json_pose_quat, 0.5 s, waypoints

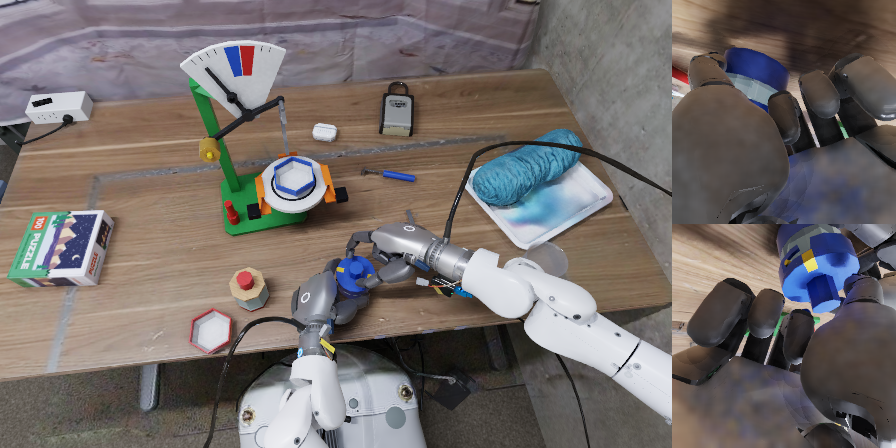R 402 -86 82, -7 56 -83, -99 -15 -1, 47, tips -48 -137 237, -46 -194 238, -14 -136 142, 7 -136 145, 23 -142 130. L 396 -77 15, 34 -58 -74, 87 50 0, 62, tips -43 129 233, -44 207 234, -12 139 144, 10 141 147, 28 145 133. Camera 98 -4 788, 50 -7 -86, -13 -99 0
{"right": {"position": [0.402, -0.086, 0.082], "rotation": [0.196, -0.725, 0.623, 0.219], "gripper": 0.047, "thumb": [-0.048, -0.137, 0.237], "index": [-0.046, -0.194, 0.238], "middle": [-0.014, -0.136, 0.142], "ring": [0.007, -0.136, 0.145], "little": [0.023, -0.142, 0.130]}, "left": {"position": [0.396, -0.077, 0.015], "rotation": [0.313, 0.467, 0.807, -0.180], "gripper": 0.062, "thumb": [-0.043, 0.129, 0.233], "index": [-0.044, 0.207, 0.234], "middle": [-0.012, 0.139, 0.144], "ring": [0.010, 0.141, 0.147], "little": [0.028, 0.145, 0.133]}}

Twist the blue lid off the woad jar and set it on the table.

{"right": {"position": [0.401, -0.083, 0.077], "gripper": 0.000, "thumb": [-0.043, -0.148, 0.235], "index": [-0.042, -0.181, 0.236]}, "left": {"gripper": 0.019}}
